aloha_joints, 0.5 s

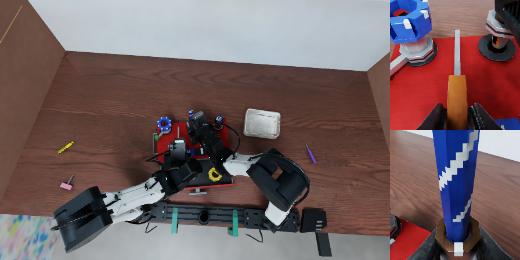R joints 48 107 41 49 14 3, 357 76 122, 80 52 -30, 54 -84 2, 28. L joints -56 67 19 -3 -47 -42, 244 125 99, 85 8 -52, 9 -100 0, 14. Camera -15 52 931, 38 1 -92, 7 -100 1
[-0.983, 1.170, 0.331, -0.044, -0.824, -0.739, 0.14, 0.834, 1.876, 0.712, 0.858, 0.242, 0.055, 0.29]

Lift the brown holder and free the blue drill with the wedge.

[-0.983, 1.170, 0.331, -0.044, -0.824, -0.739, 0.00, 0.835, 1.911, 0.693, 0.915, 0.238, 0.049, 0.00]
